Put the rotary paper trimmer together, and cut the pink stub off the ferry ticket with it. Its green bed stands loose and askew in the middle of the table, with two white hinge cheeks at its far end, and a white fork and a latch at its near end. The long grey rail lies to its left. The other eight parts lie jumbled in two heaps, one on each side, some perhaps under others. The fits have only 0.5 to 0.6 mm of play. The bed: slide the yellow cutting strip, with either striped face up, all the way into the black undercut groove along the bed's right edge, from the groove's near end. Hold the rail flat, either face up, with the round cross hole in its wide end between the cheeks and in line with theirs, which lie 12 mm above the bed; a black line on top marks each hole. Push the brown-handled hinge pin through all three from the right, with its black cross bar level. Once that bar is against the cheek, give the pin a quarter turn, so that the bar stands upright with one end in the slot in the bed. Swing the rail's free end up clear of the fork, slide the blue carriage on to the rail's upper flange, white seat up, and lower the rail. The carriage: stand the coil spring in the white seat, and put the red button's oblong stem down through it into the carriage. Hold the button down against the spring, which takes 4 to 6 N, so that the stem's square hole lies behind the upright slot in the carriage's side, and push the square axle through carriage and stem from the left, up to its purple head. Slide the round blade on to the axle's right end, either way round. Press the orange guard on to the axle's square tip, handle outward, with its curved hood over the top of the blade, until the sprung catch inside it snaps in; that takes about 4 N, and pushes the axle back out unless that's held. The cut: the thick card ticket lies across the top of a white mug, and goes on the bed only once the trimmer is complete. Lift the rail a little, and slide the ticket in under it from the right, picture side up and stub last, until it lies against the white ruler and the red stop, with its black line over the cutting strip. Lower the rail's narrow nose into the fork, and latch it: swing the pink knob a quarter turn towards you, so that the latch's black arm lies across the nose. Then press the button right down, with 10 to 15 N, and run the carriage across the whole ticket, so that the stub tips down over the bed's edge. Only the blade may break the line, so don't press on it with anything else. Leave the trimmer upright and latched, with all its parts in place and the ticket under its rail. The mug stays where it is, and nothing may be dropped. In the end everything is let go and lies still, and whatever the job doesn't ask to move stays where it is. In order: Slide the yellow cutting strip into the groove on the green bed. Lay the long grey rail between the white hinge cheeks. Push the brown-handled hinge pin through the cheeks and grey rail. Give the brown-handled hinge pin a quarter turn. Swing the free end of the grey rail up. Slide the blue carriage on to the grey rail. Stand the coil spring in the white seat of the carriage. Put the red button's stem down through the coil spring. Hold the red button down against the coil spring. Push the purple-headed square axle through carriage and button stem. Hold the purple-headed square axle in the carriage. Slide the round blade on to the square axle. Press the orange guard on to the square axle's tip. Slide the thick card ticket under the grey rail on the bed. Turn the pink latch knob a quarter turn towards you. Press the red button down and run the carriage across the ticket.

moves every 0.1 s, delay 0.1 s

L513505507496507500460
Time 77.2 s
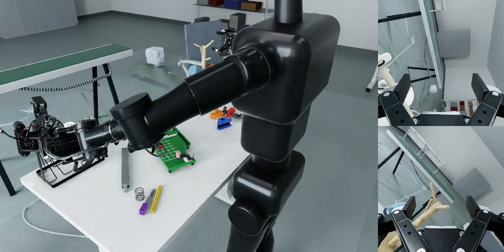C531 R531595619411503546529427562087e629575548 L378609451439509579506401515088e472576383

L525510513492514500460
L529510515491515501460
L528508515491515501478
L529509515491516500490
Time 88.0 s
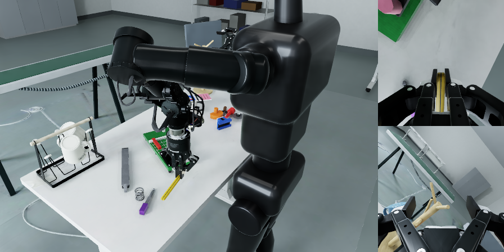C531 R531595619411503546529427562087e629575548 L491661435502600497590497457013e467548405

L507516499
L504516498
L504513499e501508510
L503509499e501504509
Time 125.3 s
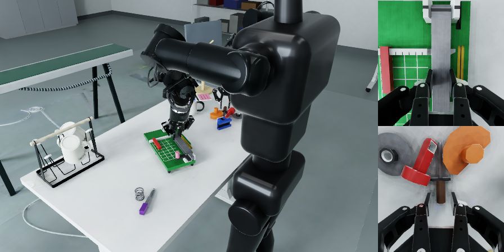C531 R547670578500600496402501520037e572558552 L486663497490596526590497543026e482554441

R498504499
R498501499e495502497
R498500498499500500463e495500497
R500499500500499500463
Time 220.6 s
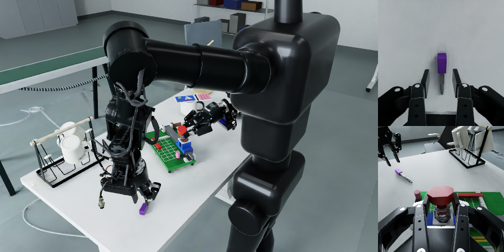C531 R494644477418538458453497588042e582589544 L464662409503597523403497525037e472539379

R500499500500500500460
R500502501
R500504501
R500507500
R500508500
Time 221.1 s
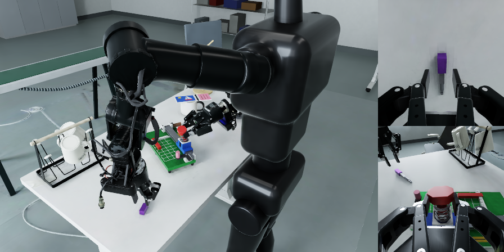C531 R494644478417537458453497588042e582589544 L464662409503597523403497525037e472539379

R501505499
R501502499
R501502499
R501502499
R501502500
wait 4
R500499499500500500508
R498496499
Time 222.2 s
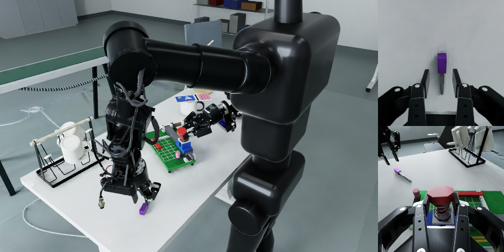C531 R493646478417537458453497588042e582590543 L464662409503597523403497525037e472539379

R500496500
R501496502
R501496504
R502496504
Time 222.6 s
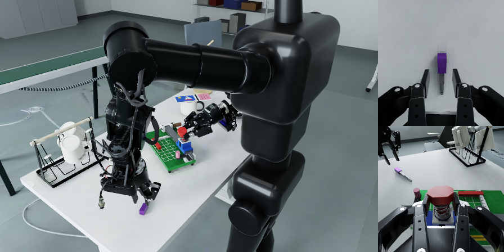C531 R494645478418538458453497588042e582589544 L464662409503597523403497525037e472539379

R502496504
R502496504
R500497502
R499497501
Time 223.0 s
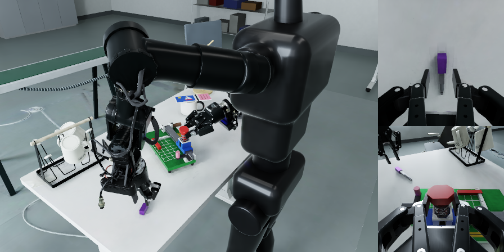C531 R495645479418538458453497588043e583589545 L464662409503597523403497525037e472539379

R499497501
R499497501
R498497501
R499498501
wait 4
R499499500500500500514
R499499500500500500512
R500500500500500500508
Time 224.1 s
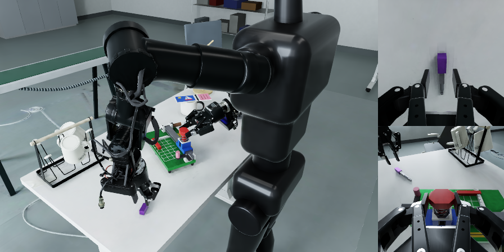C531 R495644479418538458453496588050e583588545 L464662409503597523403497525037e472539379

hold
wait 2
R498500500501500499500
R496500500
R497498499
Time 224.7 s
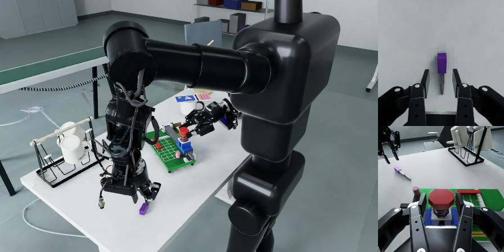C531 R495644479418539458453496588054e583588545 L464662409503597523403497525037e472539379

hold
hold
hold
R499500500500500499460
R499500500500500499460
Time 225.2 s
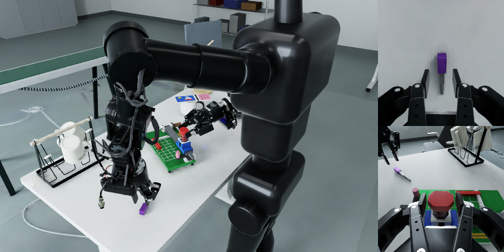C531 R494644479418539458453496588048e582588545 L464662409503597523403497525037e472539379

R500499499500499500460
R500500499500499500460
R500500500500500500460
hold
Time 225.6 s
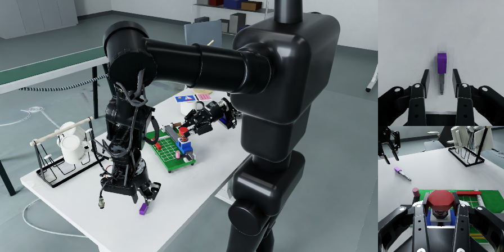C531 R494644479418539458453496588043e582588545 L464662409503597523403497525037e471539379

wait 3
L500508501
L500514501
L501515500
L501513500
L500509500
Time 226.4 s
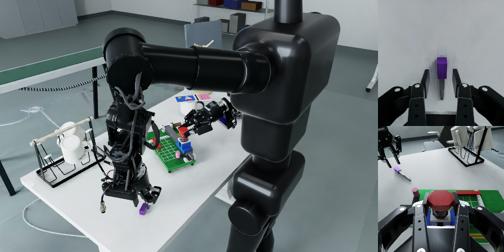C531 R494644479418539458453496588043e582588545 L464666410503597523403497525037e470542381

L500508500
L500507501
L500507501
L500508501
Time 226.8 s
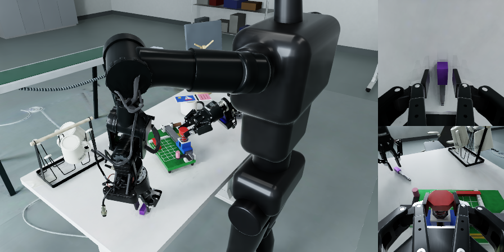C531 R494644479418539458453496588043e582588545 L464670410503597523403497525037e469545383

L500507500
L500504500
hold
L499500501500500500464
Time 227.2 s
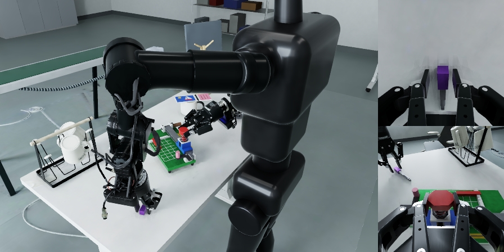C531 R494644479418539458453496588043e582588545 L464672410503597523403497525037e468547384

L500500501500500500464
L500500501500500500477
L500500501500500500485
L500500500500500500485
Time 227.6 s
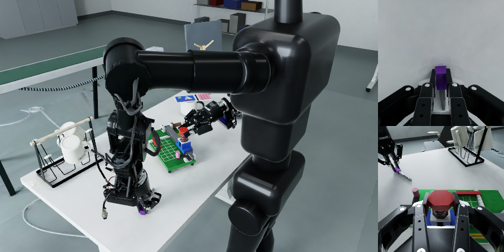C531 R494644479418539458453496588043e582588545 L464672410503597523403497525016e469546384

L500500500500500500484
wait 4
L500485500
R500501500 L500470500
R500502500 L497468502
R500502500 L497473515501505500490
R500503500 L498476526501510500490
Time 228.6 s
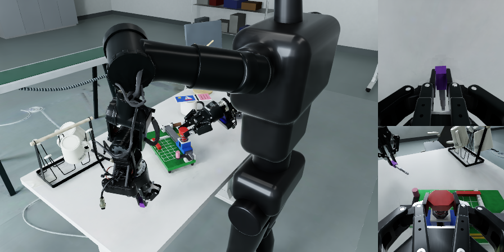C531 R494644479418539458453497588043e582588545 L464662410504598522404498527016e471539381

R501502500 L498482525502509501490
R501503500 L499490528502511501490
R501504501 L500496533501514500490
R501504501 L499497531501513500490
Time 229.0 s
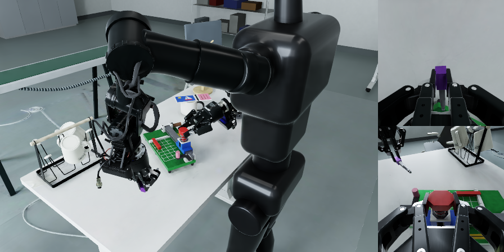C531 R494644479418538458453497588043e582588545 L465656421507597523409497540016e471536385

R501504501 L500499529500513500490
R501504501 L501499532500515500490
R501505501 L501499530501513500490
R501505501 L501499529500513500490
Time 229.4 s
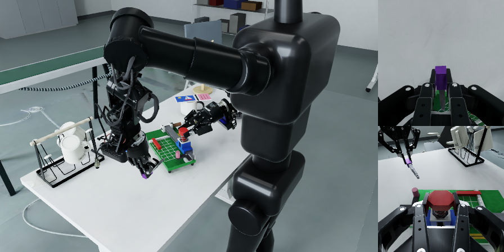C531 R494645479418538458453497588043e582588545 L465655434512597522418497557016e469536396

R502505501 L501499532500515499490
R502505501 L501499531501513500490
R502505501 L500499529501512500490
R501505501 L501499532500514499490
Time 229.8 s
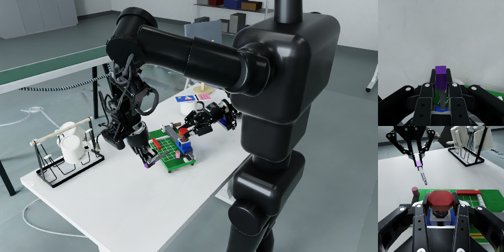C531 R494645479418538458453497588043e582589545 L466655445515597521428496570016e469538405

R501505501 L500499530500513500490
R502505501 L501500527501512500490
R502505501 L501501524501511500490
R502505501 L501501522500510500490e507504527
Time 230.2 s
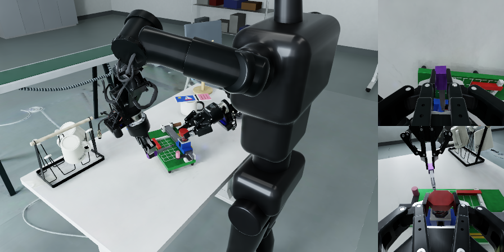C531 R494646479418538458453497588043e582589544 L466654458520596518444496583016e470541415

R501504501 L501501517500508500490e507502525
R501504501 L499500512500506501490
R501503501 L500504507
R501503500 L502507504
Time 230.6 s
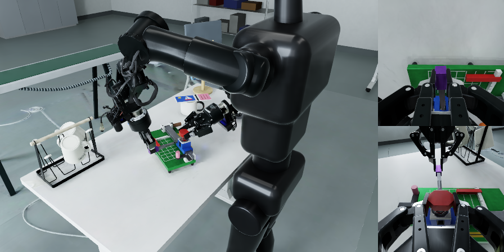C531 R494646479418539458453497588043e582589544 L467654464522596517452496588016e472542423

R501502500 L504508503e504503512
R501502500 L502507503e505502513
R501502500 L501506502499502501490
R501502500 L501506503
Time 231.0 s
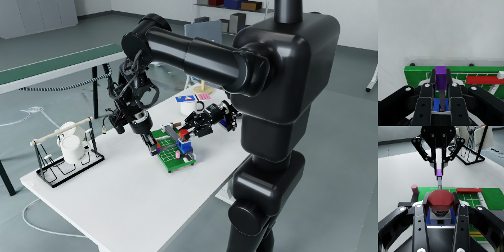C531 R494647479418539458453496588043e582589544 L468657466522596516453496588016e473544427

R501502500 L502506502
R501502500 L501503501
hold
hold
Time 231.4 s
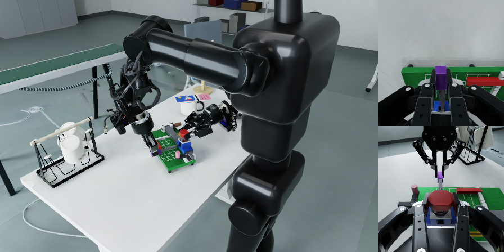C531 R494647479418539458453496588043e582589544 L469659466522596516454496588016e474545428

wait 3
L502501501
L503501501
L504500502
L505500502
L505499503
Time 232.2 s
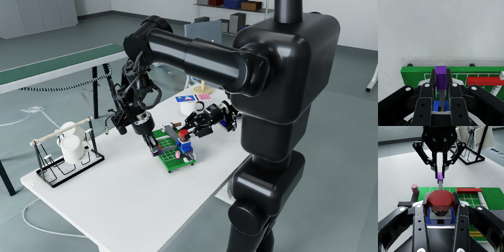C531 R494647479418539458453496588043e582589544 L470659467522596516453496588017e474545429

L505499503e506495509
L504499504e506495510
L504499503
L504499503
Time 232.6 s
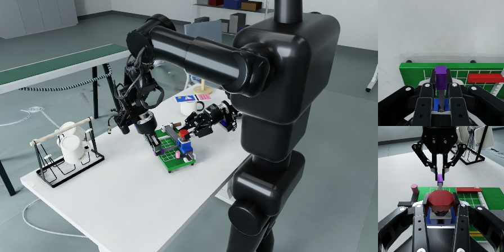C531 R494647479418539458453496588043e582589544 L472659468522596516453496588016e476544431

L504499502
L504499503
L504499503
L504499503
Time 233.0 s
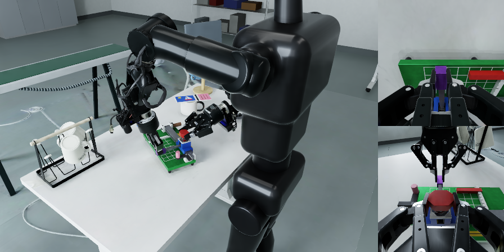C531 R494647479418539458453496588043e582589544 L473659469522596516453496588016e476544432

L505499503
L504499503
L505499503
L506499504
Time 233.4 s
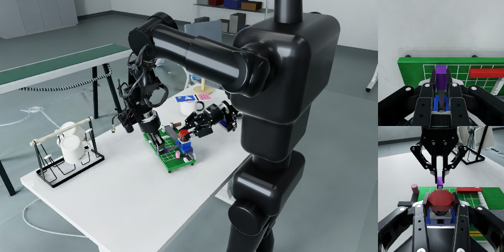C531 R495647479418539458453496588043e582589544 L475659469522596516453496588016e477543432

L505499503
L505499504
L506499504
L505499503
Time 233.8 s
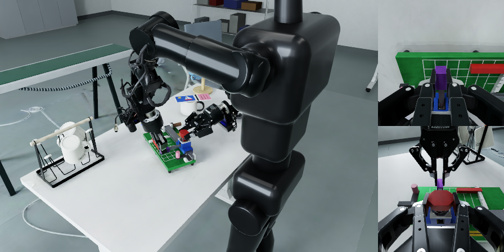C531 R495647479418539458453496588043e582589544 L477659471522596516453496588016e477543433

L506499503
L507499504
L506499504
L506499504
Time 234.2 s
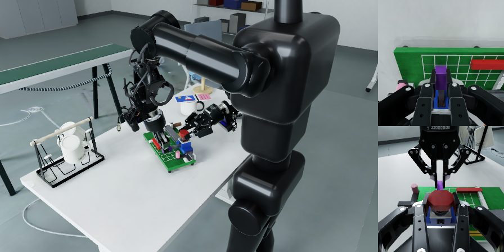C531 R495647479418539458453496588043e582589544 L479659472522596516453496588016e478543434

L507499504
L507499504
L508499504
L510498505
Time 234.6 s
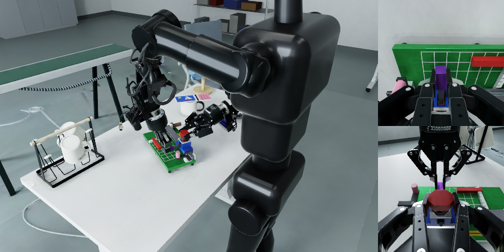C531 R495647479418539458453496588043e582589544 L480659472521597515453496588016e479542435

L511498506
L512499506
L508499504
L506499503
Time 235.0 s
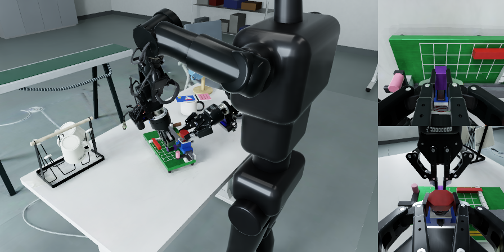C531 R495647479418539458453497588043e582589544 L483659474522596516453496588016e479542436

L507499503
L507499503e498501497
L505499502e497501496
L504500502
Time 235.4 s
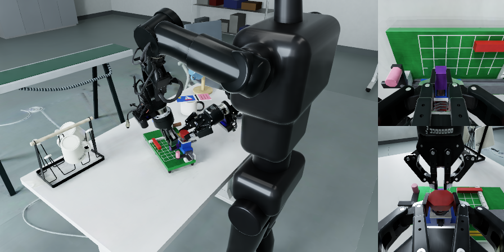C531 R495647479418539458453497588043e582589544 L486659475522596516454496588016e480542436

L504500502
L505499502
L505499502
L505500502
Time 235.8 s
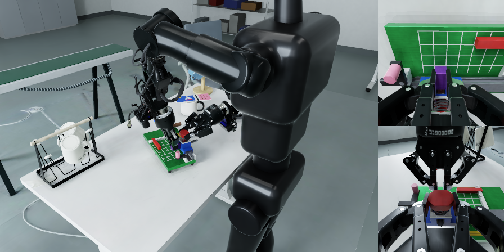C531 R495647479418539458453497588042e582589544 L487659476522596516453496588016e479542436

L506500503
L506499503
L505499502e497501497
L505499502e497501496
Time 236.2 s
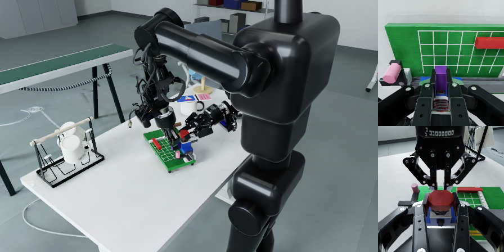C531 R495647479418539458453497588042e582589544 L487659476521597515453496588016e480542437

L505499502
L505499502
L505499503
L505499502
L505499502
R500499501500500500514 L505499502501501498514
R500500501500500500514 L505499502
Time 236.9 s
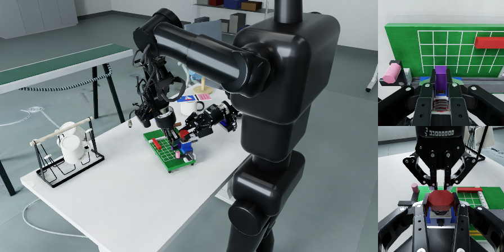C531 R495647479418539458453497588043e582589544 L487659476521597515453496588017e479543436

R499500500500500500512 L505499502
R498498500 L499500498500500501492
R499497499 L499500499500500501491
R499498500 L498500500500500500494
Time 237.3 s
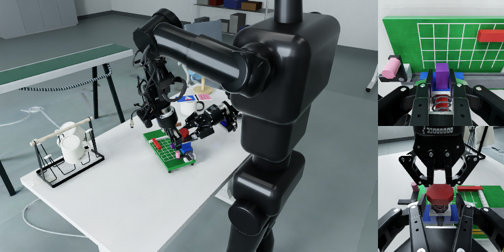C531 R495648480418540458453497588055e583589544 L489659477523596516454496589023e479543436

R499498500 L498500500
R499498500
hold
L498498499
L497496498
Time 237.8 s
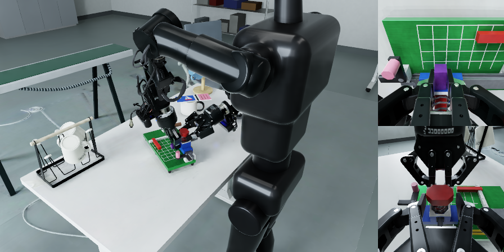C531 R495648480418539458453497588055e582589544 L489659477522596516454496589020e479543436

L496494497
L496495498
L498497500
hold
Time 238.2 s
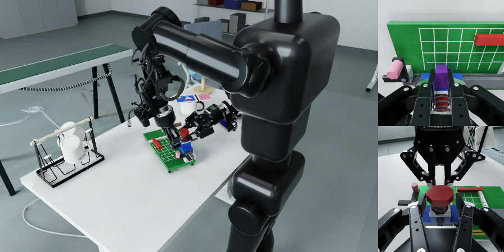C531 R495648480418539458453497588055e582589544 L487657476523596516454496588020e479541435

L500499501500500500480
L500499500500500500480
L500499500500500500485
L500500501500500500485
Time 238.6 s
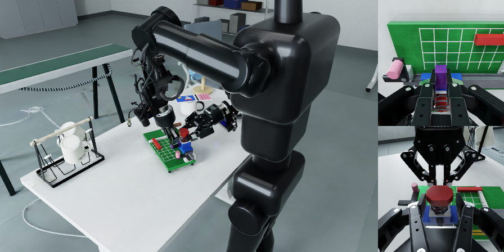C531 R495648480418539458453497588055e582589544 L487657476523596516454496589016e479541435

L500500501500500500485
L501500501
L502500501
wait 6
R512496508501500499500
R524491516502499498500
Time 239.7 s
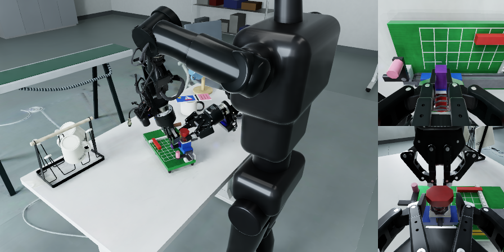C531 R496647480418539458453497588055e583589545 L487657476522596516454496588016e479541435

R530491519503499497500
R519495512502499498500
R517501516507497494486
R521503524512495490486
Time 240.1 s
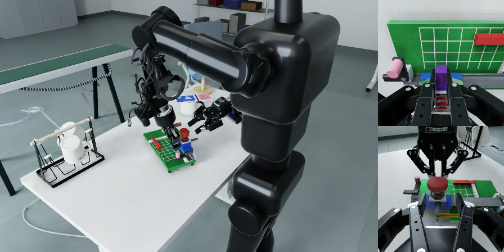C531 R505644486421544458451495587053e590582551 L487657476522596516454496588016e479541435

R513501518508497493490
R513502518508496493500
R521504524511494489500
R513502519508497493500
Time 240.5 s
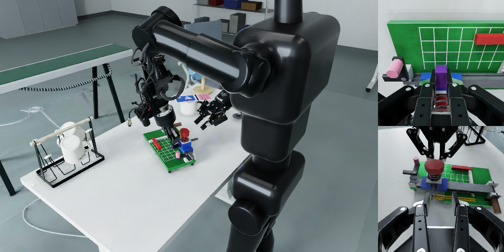C531 R512645494430560460445490583041e592572555 L487657476522596516454496588016e479541435

R513501518508497493500
R521504524512495489500
R512501519509497493500
R513501517508496493500
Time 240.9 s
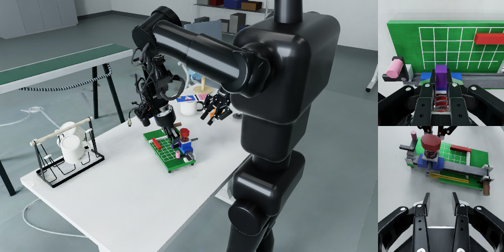C531 R518645503440572466439486578041e594563558 L488657476522596516454496588016e479541435

R521504524511495489500e507484503
R513502519508497493500e506490502
R512500517508497493500
R519502525511495489500
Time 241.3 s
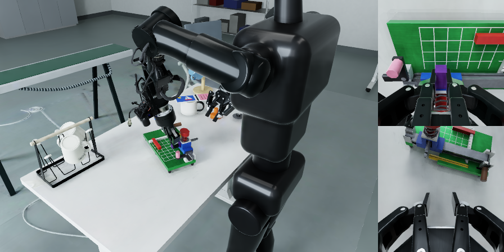C531 R524646510451583472433485573041e596557559 L488657476522596516454496588016e479541435

R513501518508497493500
R513501519508497493500
R521503525511495489500
R512502519508497493500
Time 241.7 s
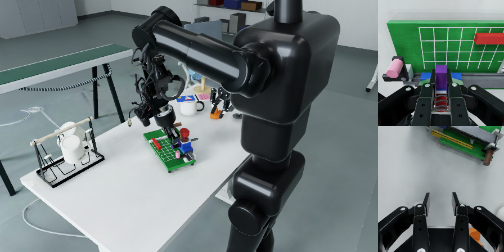C531 R531646518465592481427486567041e595551559 L488657476522596516454496588016e479541435

R512502520509497493500
R520503527512495489500e486479496
R513501518508497493500e486480496
R513501520509497492500
